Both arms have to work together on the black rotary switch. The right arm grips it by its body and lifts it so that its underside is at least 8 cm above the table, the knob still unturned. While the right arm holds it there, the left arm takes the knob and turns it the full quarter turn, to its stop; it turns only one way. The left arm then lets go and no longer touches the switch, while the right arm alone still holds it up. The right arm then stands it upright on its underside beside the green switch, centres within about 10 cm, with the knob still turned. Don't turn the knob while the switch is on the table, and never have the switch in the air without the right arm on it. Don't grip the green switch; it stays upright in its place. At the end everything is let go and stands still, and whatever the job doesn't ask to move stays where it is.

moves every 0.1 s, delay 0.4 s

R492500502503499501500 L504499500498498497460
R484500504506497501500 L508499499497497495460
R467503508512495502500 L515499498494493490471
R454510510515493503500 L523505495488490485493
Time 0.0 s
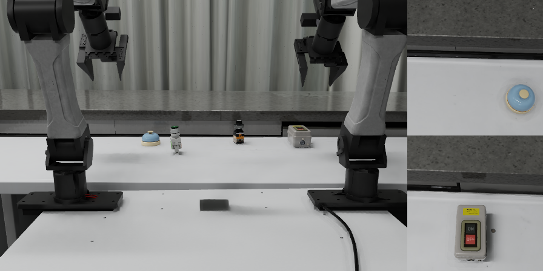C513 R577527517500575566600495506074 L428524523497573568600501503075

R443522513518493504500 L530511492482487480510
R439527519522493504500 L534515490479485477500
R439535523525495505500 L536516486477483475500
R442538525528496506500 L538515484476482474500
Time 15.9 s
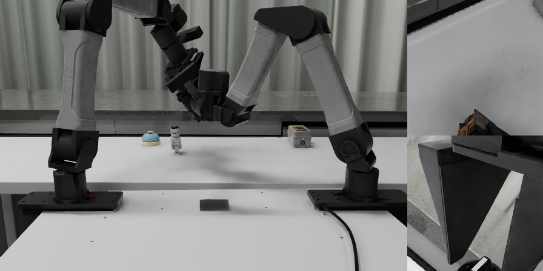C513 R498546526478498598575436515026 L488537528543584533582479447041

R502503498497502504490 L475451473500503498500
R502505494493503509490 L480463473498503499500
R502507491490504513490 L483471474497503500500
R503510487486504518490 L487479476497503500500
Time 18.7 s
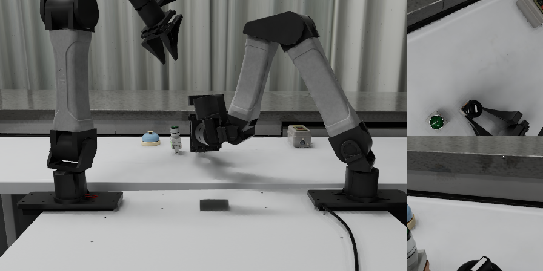C513 R496573516481522596598494521026 L475512517544583533581479445041

R505506499499501498533 L500502501
R504506499499500498531
R503505499499500498510
R502504499
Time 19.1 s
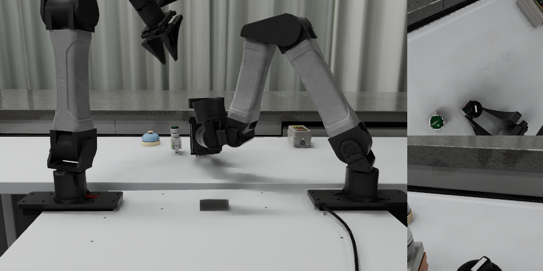C513 R497575516482522596598494520026 L475513517544583533581479445041

R500501500
hold
hold
R500499500
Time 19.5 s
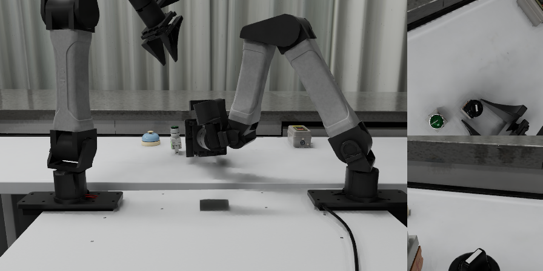C513 R498576515483523596598493519059 L475513517544584532581479445041

R500498501
R500496500
R500494500
R500491497
R501488493500498500500
R503482483500496501500
R504475475501494502500
R503465463502491504500
R503460456503488506500
R503463459503489506500
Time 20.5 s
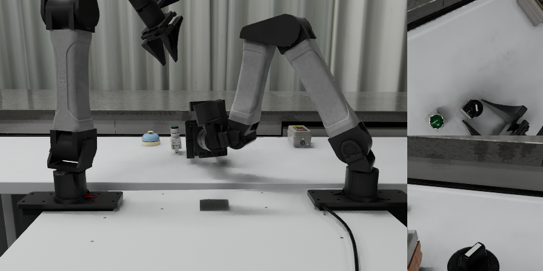C513 R499577514483524595598491520059 L475513517544584532581479445041

R502467466502491506500
R499474478502493505500
R500480485501495504500
R501487492501497502500
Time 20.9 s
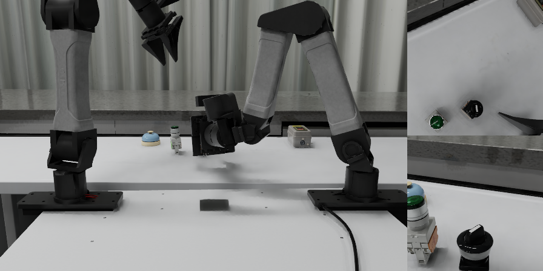C513 R502570500472523593595492530059 L475513517544584533581479445041

R500491496
R500491497
R499491498
R499491498
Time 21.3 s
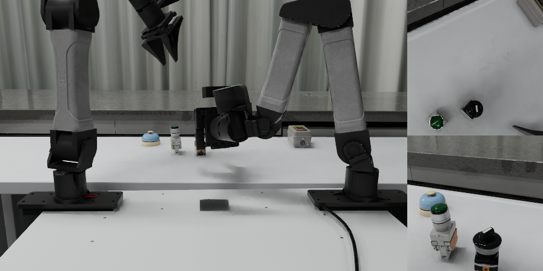C513 R502565495466521592593495535059 L475513517544584533581479445041

R499491498
R499492498
R499495498
hold
hold
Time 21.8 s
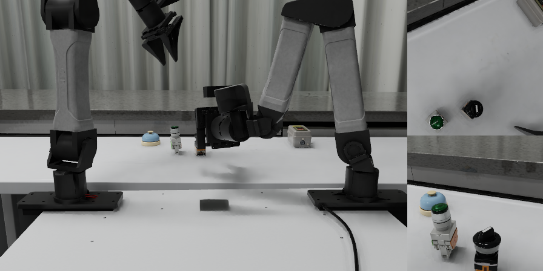C513 R502565494466521592593496536059 L475513517544584533581479445041

hold
hold
hold
hold
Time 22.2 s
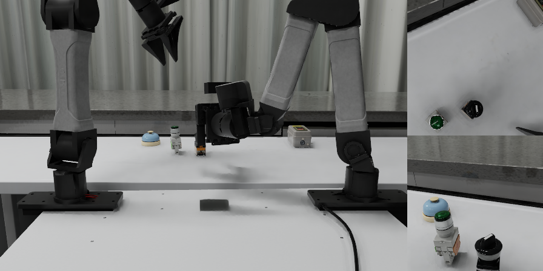C513 R502563494465520592593497536059 L475513517544584533581479445041

hold
hold
hold
hold
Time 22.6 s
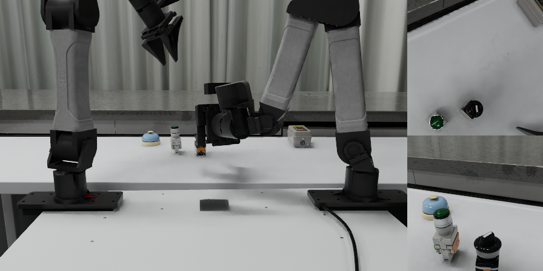C513 R502563494466520592593496536059 L475513517544584533581479445041

hold
hold
hold
hold
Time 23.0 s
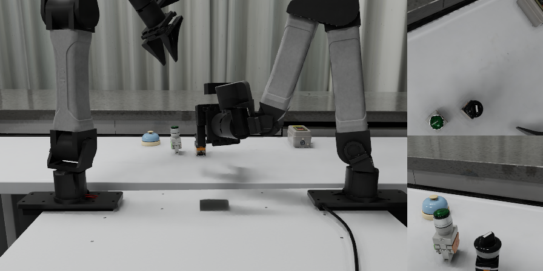C513 R502563494465520592593496536059 L475513517544584533581479445041

hold
hold
hold
hold
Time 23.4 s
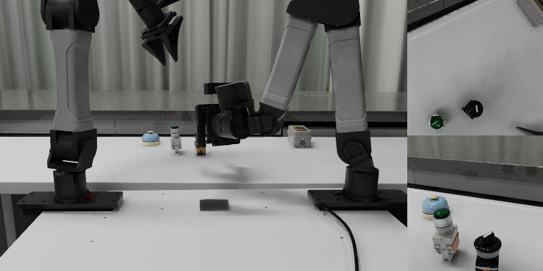C513 R502563494465520592593496536059 L475513517544584533581479445041

done
